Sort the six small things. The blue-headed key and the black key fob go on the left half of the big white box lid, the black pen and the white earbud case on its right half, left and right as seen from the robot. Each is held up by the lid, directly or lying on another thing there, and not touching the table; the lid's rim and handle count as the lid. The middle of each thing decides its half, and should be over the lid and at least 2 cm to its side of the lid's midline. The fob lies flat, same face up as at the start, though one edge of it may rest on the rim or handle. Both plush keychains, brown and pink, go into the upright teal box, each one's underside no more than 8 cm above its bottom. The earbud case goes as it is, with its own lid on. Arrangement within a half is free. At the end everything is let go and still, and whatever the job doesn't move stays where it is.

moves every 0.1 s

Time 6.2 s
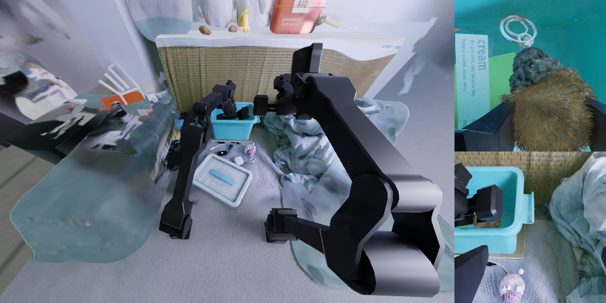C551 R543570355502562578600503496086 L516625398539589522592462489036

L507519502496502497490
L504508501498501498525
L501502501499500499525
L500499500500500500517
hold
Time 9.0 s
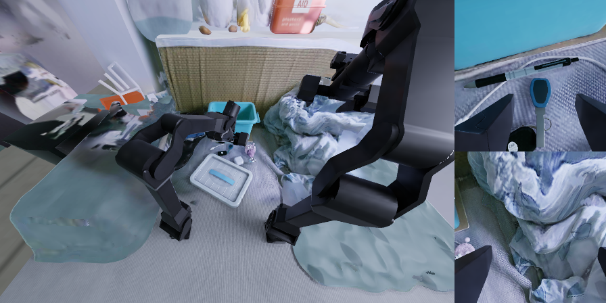C551 R573557339521584551592501461080 L503623365514586550596502470045

L500509500
L500504500
hold
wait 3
L501509503
L503517506501501501500
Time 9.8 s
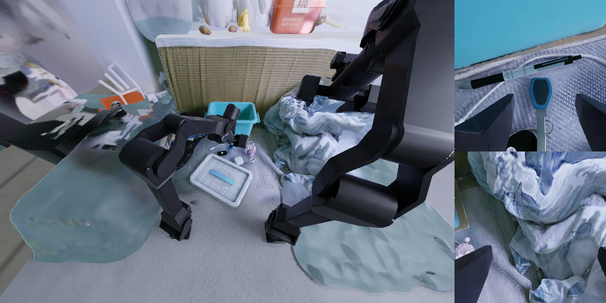C551 R573557339521584551592501461080 L504627366514585550595502470045

L503528509
L504532511
L503527509
L501519506
L500509503500500500465
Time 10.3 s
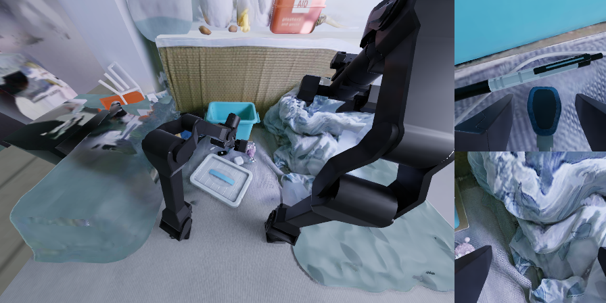C551 R573557339521584551592501461080 L505639370513585550595503469038

L500503501500500500465
L500501500500500500479
L499500500500500500490
L499501499500500500490
L500501500500500500491
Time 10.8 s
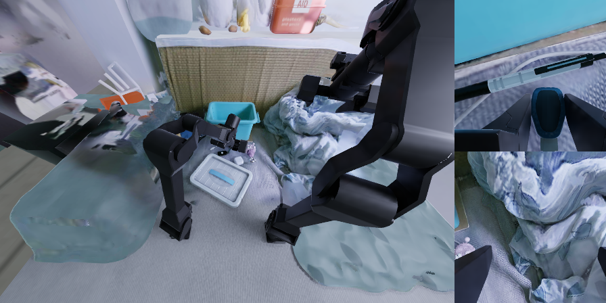C551 R573557339521584551592501461080 L505639370513585551595503469020

hold
hold
hold
L500492497500502500490
L501484494500503500490
L500477491500505500490
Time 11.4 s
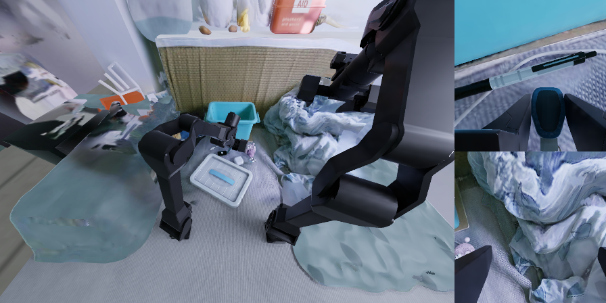C551 R573557339521584551592501461080 L505636369515585550594503466020

L500474490500506500490
L490482477500514500490
L477491464500521500490
L467501455500526501490
L465505453500527501490
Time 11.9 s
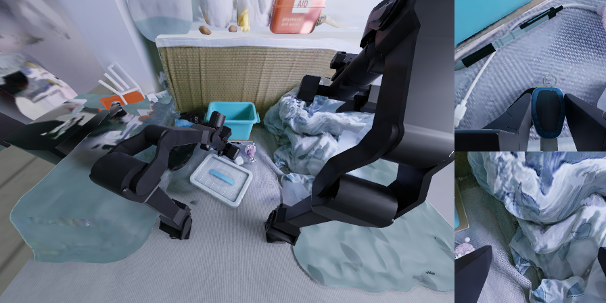C551 R573557339521584551592501461080 L496629354530585543579503439020

L469505459500524501490
L474505466500519500490
L482503476500513500490
L487501483500509500490
L494500492500505500490
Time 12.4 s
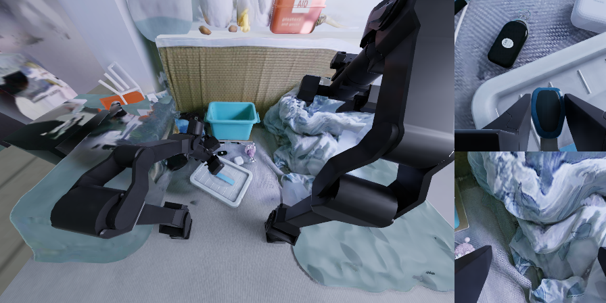C551 R573557339521584551592501461080 L485631340540585534561503421020

L499500498
hold
hold
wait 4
L499507500
L499514500
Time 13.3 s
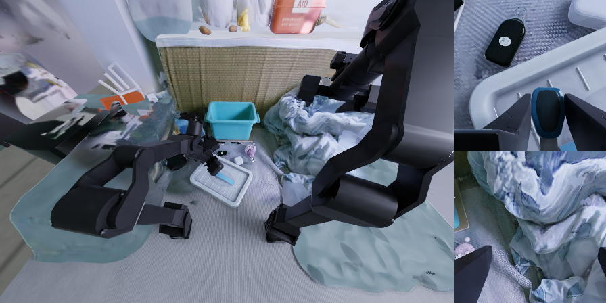C551 R573557339521584551592501461080 L485632340540585533560503420020

L499517500
L500516500
L500509500500500500517
L500503500500500500517
L500500500500500500512
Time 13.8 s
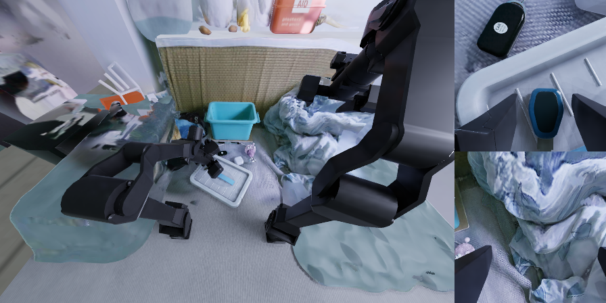C551 R573557339521584551592501461080 L485637340540585534560503420038

hold
hold
hold
L500492500500502501500
L500485499499505502500
L506475507499513505500
